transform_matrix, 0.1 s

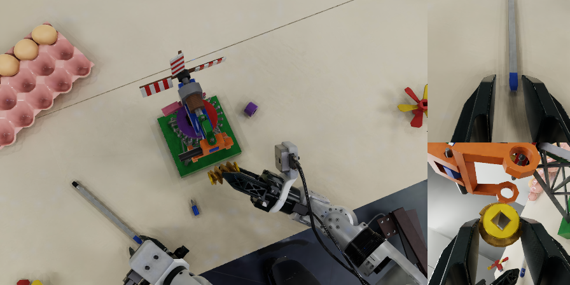R 283 -20 100, 60 74 31, 48 -3 -88, 32. L 227 163 23, 73 45 -51, 52 -85 -1, 23. Camera 141 53 829, 26 -9 -96, -33 -94 0
right matrix: 0.638 0.483 0.600 0.283 -0.674 -0.027 0.738 -0.020 0.373 -0.875 0.308 0.100; gripper: 0.032
left matrix: 0.435 0.521 0.734 0.227 0.257 -0.854 0.453 0.163 0.863 -0.008 -0.506 0.023; gripper: 0.023

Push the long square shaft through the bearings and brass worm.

right matrix: 0.638 0.497 0.588 0.288 -0.684 0.015 0.729 -0.014 0.353 -0.868 0.349 0.109; gripper: 0.001
left matrix: 0.431 0.508 0.746 0.228 0.253 -0.861 0.441 0.158 0.866 -0.001 -0.499 0.025; gripper: 0.022
